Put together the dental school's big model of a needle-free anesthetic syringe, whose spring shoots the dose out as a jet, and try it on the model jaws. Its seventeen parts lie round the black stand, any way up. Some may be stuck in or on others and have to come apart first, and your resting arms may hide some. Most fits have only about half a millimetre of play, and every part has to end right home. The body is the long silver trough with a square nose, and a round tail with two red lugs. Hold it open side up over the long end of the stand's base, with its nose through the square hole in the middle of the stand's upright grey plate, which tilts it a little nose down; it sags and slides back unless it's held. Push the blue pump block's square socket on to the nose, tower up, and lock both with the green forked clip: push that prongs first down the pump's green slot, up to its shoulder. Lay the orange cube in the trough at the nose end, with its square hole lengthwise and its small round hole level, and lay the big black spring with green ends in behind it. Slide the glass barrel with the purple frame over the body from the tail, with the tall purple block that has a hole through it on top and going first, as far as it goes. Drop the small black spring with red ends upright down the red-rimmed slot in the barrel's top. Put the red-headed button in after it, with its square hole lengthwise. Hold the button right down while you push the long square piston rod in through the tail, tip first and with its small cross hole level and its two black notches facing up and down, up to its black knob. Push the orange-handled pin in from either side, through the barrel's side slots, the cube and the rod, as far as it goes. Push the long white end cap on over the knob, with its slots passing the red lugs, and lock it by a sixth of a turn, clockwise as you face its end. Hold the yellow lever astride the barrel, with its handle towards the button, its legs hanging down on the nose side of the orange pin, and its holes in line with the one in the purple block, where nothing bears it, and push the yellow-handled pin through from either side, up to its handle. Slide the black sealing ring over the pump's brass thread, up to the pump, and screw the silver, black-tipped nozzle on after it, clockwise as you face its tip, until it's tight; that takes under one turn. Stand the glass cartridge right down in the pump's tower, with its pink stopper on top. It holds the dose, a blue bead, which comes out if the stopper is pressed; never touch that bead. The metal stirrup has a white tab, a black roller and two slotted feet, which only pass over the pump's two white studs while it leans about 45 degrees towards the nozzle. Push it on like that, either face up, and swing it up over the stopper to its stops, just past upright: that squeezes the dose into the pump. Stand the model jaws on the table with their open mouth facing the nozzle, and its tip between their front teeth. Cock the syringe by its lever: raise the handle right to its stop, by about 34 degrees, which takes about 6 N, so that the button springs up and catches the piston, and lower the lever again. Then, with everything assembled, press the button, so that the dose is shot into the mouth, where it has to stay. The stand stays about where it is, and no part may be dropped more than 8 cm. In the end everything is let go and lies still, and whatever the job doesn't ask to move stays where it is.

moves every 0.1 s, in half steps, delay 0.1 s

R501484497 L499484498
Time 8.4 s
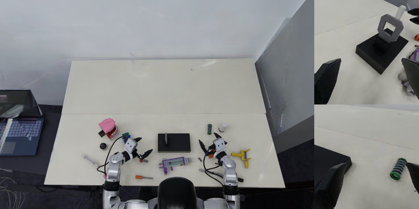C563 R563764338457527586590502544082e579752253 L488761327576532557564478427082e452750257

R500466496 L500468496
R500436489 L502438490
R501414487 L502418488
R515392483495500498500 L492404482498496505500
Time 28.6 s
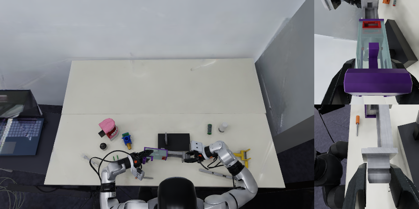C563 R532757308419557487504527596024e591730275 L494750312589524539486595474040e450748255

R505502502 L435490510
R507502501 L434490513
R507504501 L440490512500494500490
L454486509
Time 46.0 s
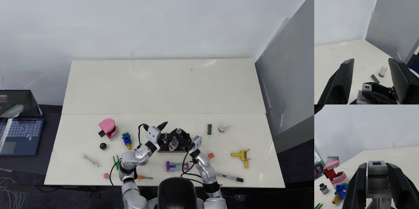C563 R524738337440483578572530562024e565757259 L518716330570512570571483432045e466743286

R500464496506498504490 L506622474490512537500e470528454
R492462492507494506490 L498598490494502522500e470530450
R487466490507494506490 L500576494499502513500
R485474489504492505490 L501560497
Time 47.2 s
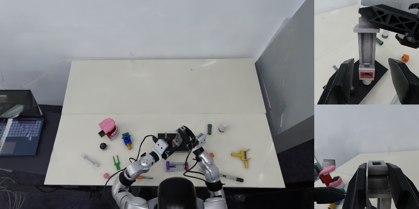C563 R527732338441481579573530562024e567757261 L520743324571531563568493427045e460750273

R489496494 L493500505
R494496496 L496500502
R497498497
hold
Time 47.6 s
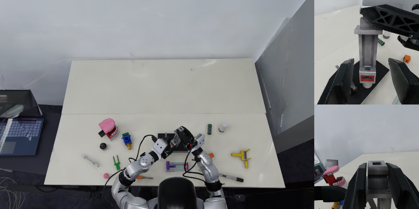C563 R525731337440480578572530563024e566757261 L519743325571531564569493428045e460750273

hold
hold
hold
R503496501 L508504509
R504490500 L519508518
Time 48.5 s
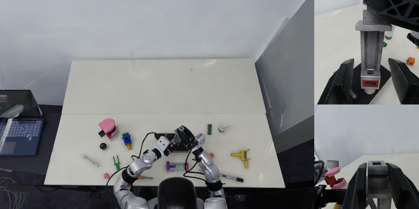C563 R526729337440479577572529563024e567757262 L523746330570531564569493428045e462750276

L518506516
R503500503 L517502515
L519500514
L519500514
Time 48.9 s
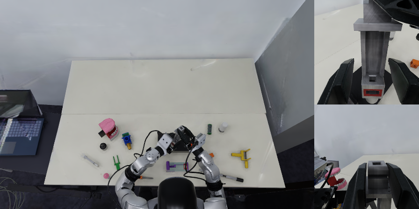C563 R526729337440479577572529563024e567756262 L526747332570530564569494428045e464750277

L512500508
L512498508
L515496509
L517498510
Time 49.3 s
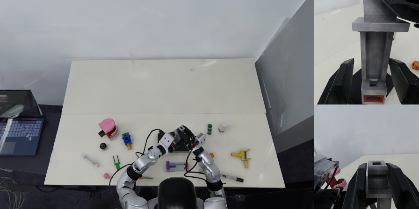C563 R526728337440479577572530563024e567756263 L527748334570531565569495428045e466750278

L517498510
L512496508
L508494503
L506492500
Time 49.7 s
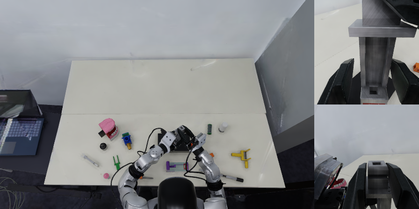C563 R526729337440480577572530563024e567756263 L528749335570531564569494428045e467750279

L506492500
L506492500
L506492500
L504494500
L504496500
hold
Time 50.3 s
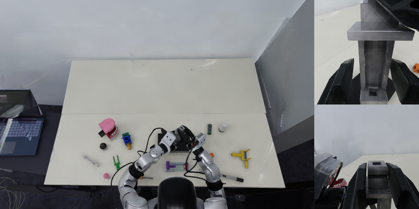C563 R526729337440480577572530563024e567756263 L529748335570530564569495427045e467750279

hold
hold
hold
L500500500499500498460
L500500500499500498460
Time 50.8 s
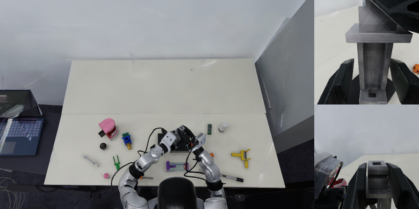C563 R526729337440479577572530563024e567756263 L529748335571530564568495427034e467749280

L498500501500500500467
L498500501500500500467
L498500501500500500467
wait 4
R500498500500500500514
R500500500500500500511
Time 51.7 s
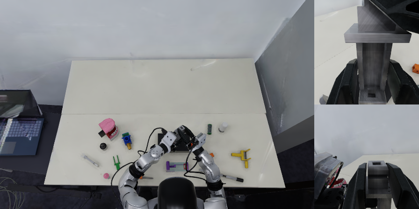C563 R526729337440479577572530563025e567756263 L529748335571530564568495427034e467749280

R500500500500500500508
R499504498
R499504498
R499504498
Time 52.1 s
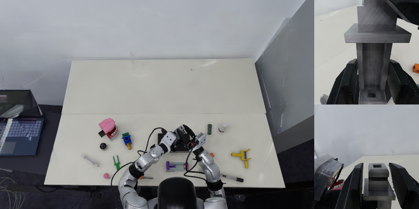C563 R526728337440478577572529564033e567756263 L529748335571530564568495427034e467749279

R500506500
R500506500
R507506491
R515508483
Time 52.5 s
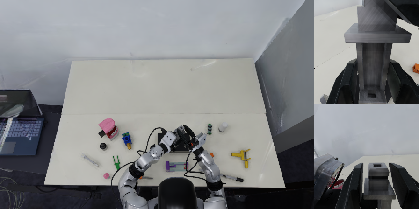C563 R526729337440479578572530563033e567756262 L529748335571530564568495427034e467749279

R515506479
R509498485
R508496488
R511496489
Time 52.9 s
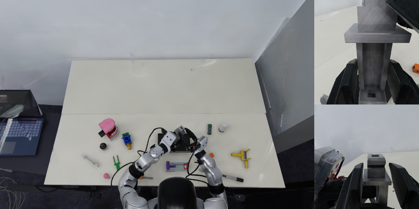C563 R528730334440480578572530563033e569757258 L529748335571530564568495427034e467749279

R512500486
R512498486
R512500486
R509498490
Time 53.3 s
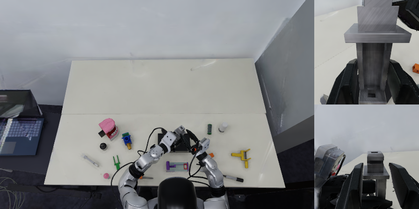C563 R530731332440480578572530563033e569757256 L529748335571530564568495427034e467749279

R504496494
R501496497
R502496499
hold
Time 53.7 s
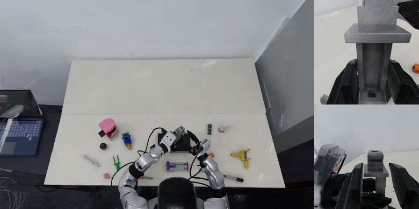C563 R531730331440480578572530563033e570756255 L529748335571530564568495427034e467749279

hold
hold
hold
R502500499499500498512 L497482519499498498490
R500500500499500498512 L491464536
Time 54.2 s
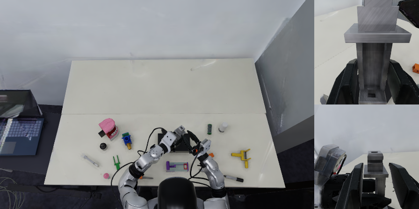C563 R531730331440479577572529563038e570756255 L529747336571530564568495427034e468748281

R500500500500500500507 L486444558497494497490
L482434566496494495490
L470422573489488489490
L464418574485486485490
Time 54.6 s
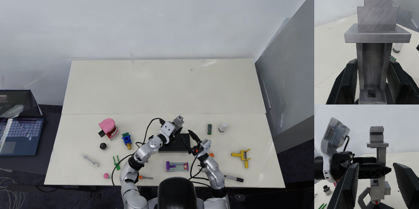C563 R531730331440479577572529563045e570756255 L526735347569528567571493430034e469740289

L447412566477480477490
L438410554476476473490
L416410527482468477490
L395408508489462483490
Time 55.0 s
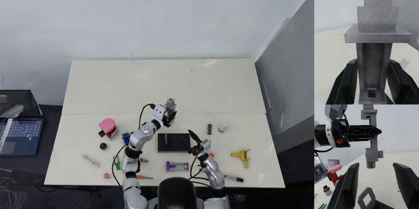C563 R531730331440479577572530563045e570756255 L515719358561527575580477444034e470731295

L381414476510462498490
L376418459531462511490
L385444453550462525490
L394468456558462530490e416548436
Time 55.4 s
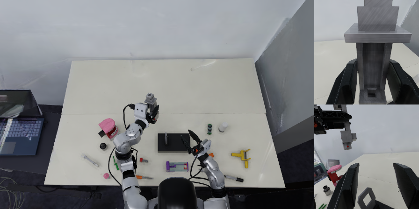C563 R531730331440479577572530563045e570756255 L492706353539517590592485463034e466730292

L427508487556464524490e435572423
L467532514549472514490
L489468520531486502490
L477390512514490496490
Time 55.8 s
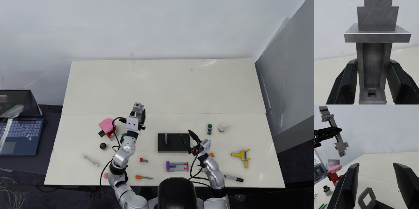C563 R531730331440479577571530563045e570756255 L482710353521497598598502479034e458736285

L486358504496496491490
L493392503477496488490
L518436506470498485490
L535464505467500484490
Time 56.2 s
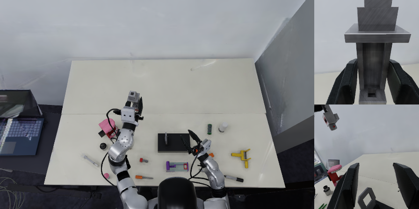C563 R531730331440479577571530563045e570756255 L482682353517494598598494482034e464721295

L547496504464500482490e566442527
L544504501468496481490e556458515
R499502498506504493500 L554524499468496476490
R497502497512508486500 L566530496472496469490
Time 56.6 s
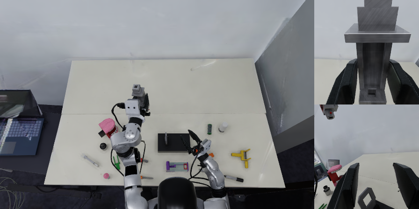C563 R531730331440479577572529563045e570756255 L490682354516510598596477487034e475713299

R495504498521514474500 L560540494475496467490
R490502498530516468500 L547542493478494468490e497534499
R489510500539522458500 L547566493479492465490e475558493
R489518505544526449500 L562588493478494459490
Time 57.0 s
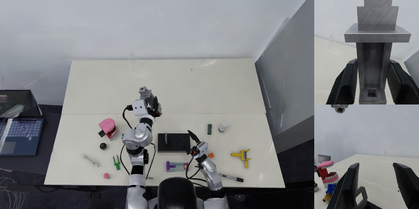C563 R530731331444477579581506559045e569757253 L496691353513522597589454499034e482720299

R487526505548528443500 L568612491482498458490
R486532504550528440500 L553618493487496458490
R484536503549524442500 L535614496490494467490
R482538503548518445500 L527602497496494476490
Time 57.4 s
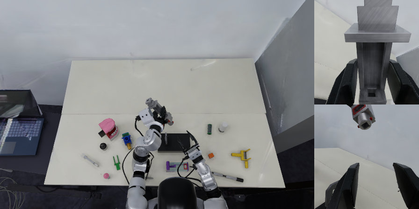C563 R528737332449473582584463541045e569757253 L505715352517532593573432510034e483737293

R477532508543514453500 L525582498498498486490
R473526509539510458500 L527566497501500491490
R470514517532508467500 L526554500501502493490
R468506522527508471500 L525556498500504494490
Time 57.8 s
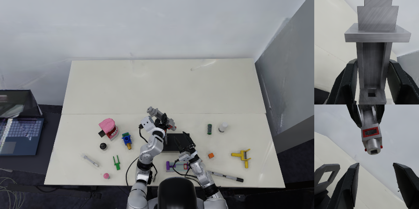C563 R524742334446468578572435523045e568757256 L507731352516534593566426516034e485748285

R471498523521508478500 L522534500
R474494522516506482500 L519512499503506501490
R487494514509506490500 L519498499505506502490
R497496508505504496500 L518498497503506503490e513500499
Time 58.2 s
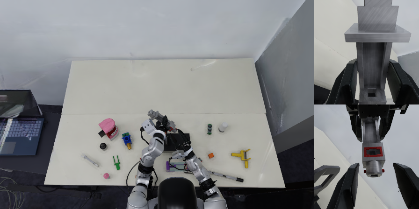C563 R519741338445467577565426514045e566757261 L508735352517534593564425516034e485751282

R501496502 L518498497502506504490
R501494502 L516496497502506504490
R501494502 L510496498
R501494502 L510496498
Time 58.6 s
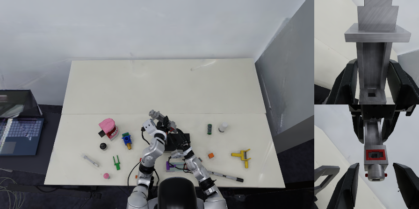C563 R519742338446467577565425514045e566757262 L509736352518534592564425515034e486751282

R501494502 L506496500
R500496500 L504498500
hold
hold
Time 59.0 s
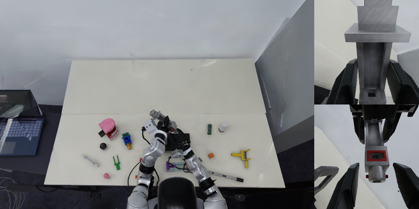C563 R519741338446466577565425513045e565757262 L509735352518533593565425514034e486751282

hold
R494494507
R489490515
R485490521501498502500
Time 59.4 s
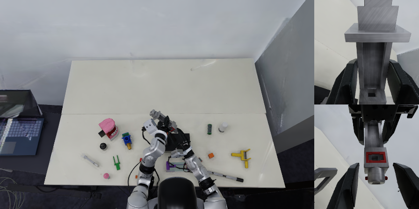C563 R519739339446465576566425512045e565757263 L510735352519533593565425514034e486751282

R484498524
R485500521
R488498518
R492498517
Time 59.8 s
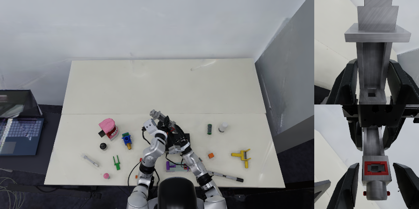C563 R516738342445464576565425512045e563756267 L510735352519533592565425514034e487751282

R492500517
R491500515
R491500515
R494500511
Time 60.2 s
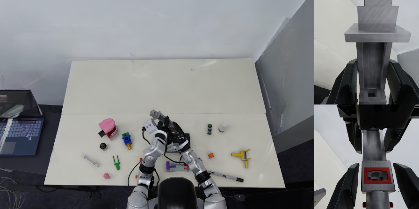C563 R514737345446464576565425511045e562756270 L510735352519533592565425514034e487751282

R497502508
R500504504
R499502503
hold
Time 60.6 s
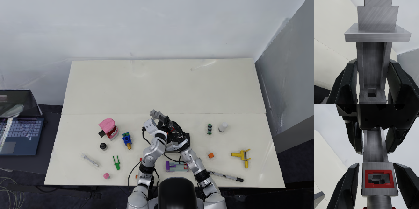C563 R514737346446465576565425512045e561755270 L510735352519533592565425514034e487751282

hold
hold
hold
hold
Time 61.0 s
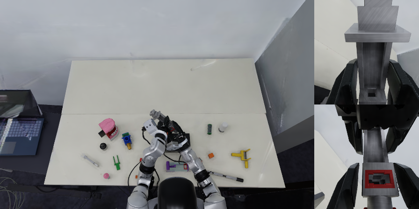C563 R514737346446465576565425512045e561755271 L510735352519533592565425514034e487751282

hold
R501502502500500500460
R501502502500500500460
R500500500500500500467
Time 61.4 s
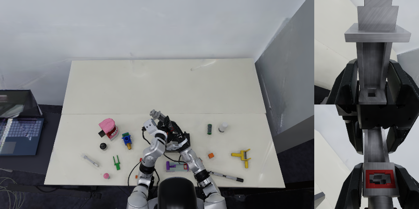C563 R514737346445465576565425513034e561755271 L510735352518533593565425514034e487751282

R502500499500502500467
R502500499500502500466
hold
hold
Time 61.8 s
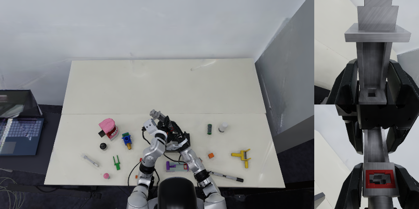C563 R514737346446465576566426513034e561755271 L510735352518533592565425514034e487751282

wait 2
L498500501500500500514
L498500501500500500511
L500500500500500500508
R497494499
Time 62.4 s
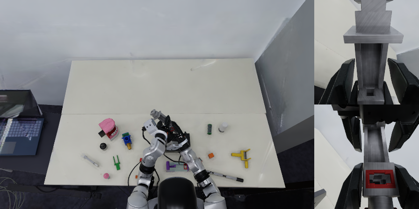C563 R514738346447466578566426513034e561755270 L510735352519533593565425513043e487751282

R497494499
R497494499
R498494501
R500496500
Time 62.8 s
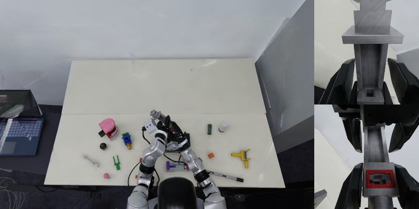C563 R514738346446466577566426513034e561755270 L510735352519533593565425513043e487751282

L495496489
L495492478
L497492473
L497498482
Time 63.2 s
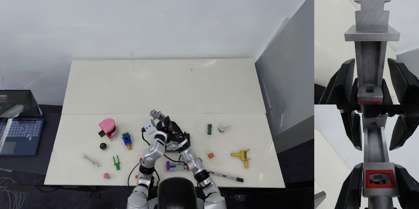C563 R514737346446465577566426513034e561755270 L509733349518532593565425513043e486751281

L498500486
L500502485
L499500483
L499500483
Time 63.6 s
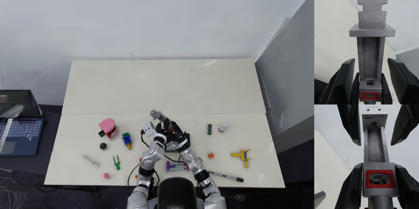C563 R514737346446465577566426513034e561755270 L508733347518532593565425513043e486752281

L499500483
L499502487
L501504493
L503506497
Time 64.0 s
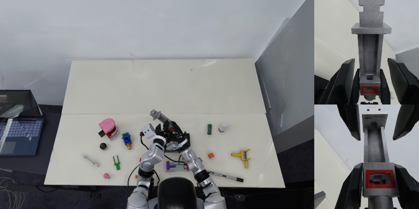C563 R514737346446465577566426513034e561755270 L508732345518532593565425513043e486752280

L501506497
L501506497
L501506497
L502504499
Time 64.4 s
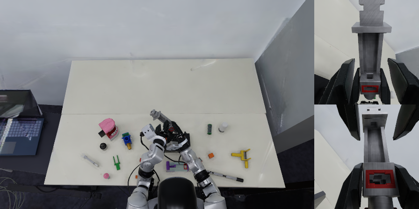C563 R514737346446465577566426513034e561755270 L508732345518533593565425513043e486752280

hold
hold
L488510492496500506510
L474520485492500512510
L452530475490502517506
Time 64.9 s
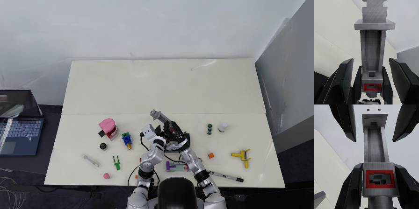C563 R514737346446465577566426513034e561755270 L507734343518536592567428515052e484753279

L437538470488504523500
L420552464482506529500
L411562459480506535500
L403574456476504541500
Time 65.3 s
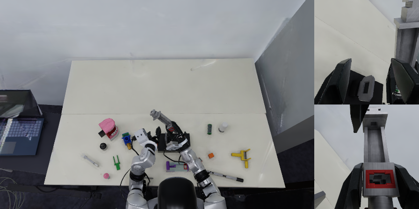C563 R514737346446465577566426513034e561755270 L493744337512548587579443521053e474755274

L403580456474502546500
L406582464474498546500e426490449
L411582470474494546500e439488452
L423578483478492540500
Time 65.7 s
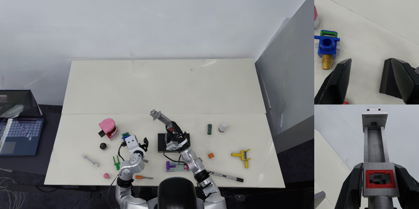C563 R514737346446465577566426513034e561755270 L477759329497564577592472528053e463754267

L430572493480490535500
L434560504485490530500
L438550513488492527500
L451536517489494520500
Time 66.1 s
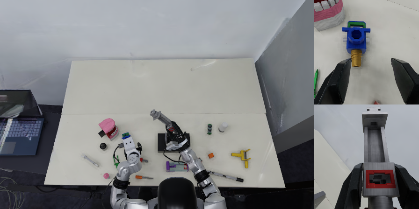C563 R514737346446465577566426513034e561755270 L468771329483570569594491532053e459753263

L458526520492494517500
L473510514498496510500
L479502507500496506500
L484494504
